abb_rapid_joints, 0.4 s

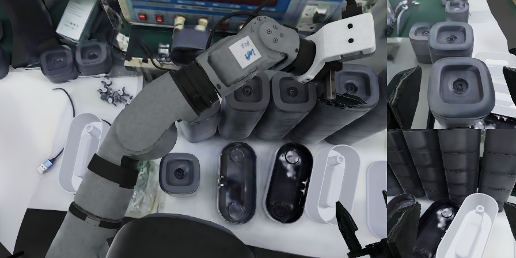R joints 16 -15 -70 -40 23 48 80, 166 -273 178, 88 39 -28, 39 -92 -6, 80. L joints -112 8 -63 56 -69 32 -40, 337 -199 289, 8 -92 -37, -100 -9 2, 79. Camera 105 10 708, 25 4 -97, 18 -98 0
T_ROB_R: MoveAbsJ [16.4,-14.6,-69.9,-40.4,23.2,47.9,79.9], vmax, fine, tool0;
T_ROB_R: g_MoveTo 79.8;
T_ROB_L: MoveAbsJ [-112.1,8.2,-63.4,55.6,-69.4,32.3,-40.4], vmax, fine, tool0;
T_ROB_L: g_MoveTo 79.1;

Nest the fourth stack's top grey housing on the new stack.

T_ROB_L: MoveAbsJ [-110.9,5.7,-64.1,57.6,-68.6,29.9,-40.1], vmax, fine, tool0;
T_ROB_L: g_MoveTo 79.8;
